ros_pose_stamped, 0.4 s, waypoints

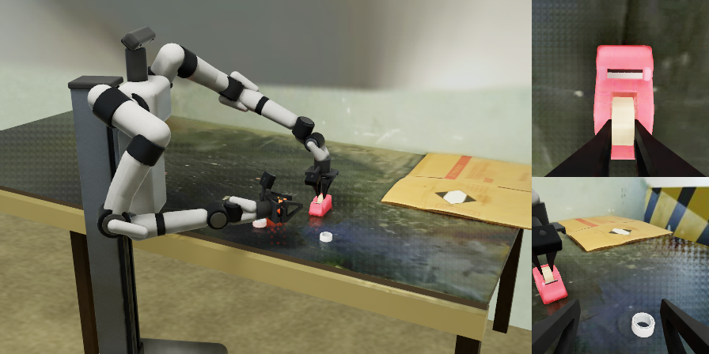R 440 11 129, 83 57 0, 57 -83 0, 63. L 518 269 54, 1 1 -100, -95 33 -1, 17. Camera 552 -1685 830, -11 93 -34, 99 12 0
right_pose: {position: {x: 0.4400, y: 0.0113, z: 0.1288}, orientation: {x: -0.675, y: -0.209, z: -0.676, w: 0.209}}
right_gripper: {position: 0.0631}
left_pose: {position: {x: 0.5178, y: 0.2688, z: 0.0539}, orientation: {x: -0.580, y: 0.814, z: 0.001, w: 0.009}}
left_gripper: {position: 0.0174}

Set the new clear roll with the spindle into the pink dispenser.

right_pose: {position: {x: 0.4400, y: 0.0113, z: 0.1288}, orientation: {x: -0.675, y: -0.210, z: -0.676, w: 0.208}}
right_gripper: {position: 0.0640}
left_pose: {position: {x: 0.5170, y: 0.2686, z: 0.0544}, orientation: {x: -0.580, y: 0.814, z: 0.003, w: 0.007}}
left_gripper: {position: 0.0336}
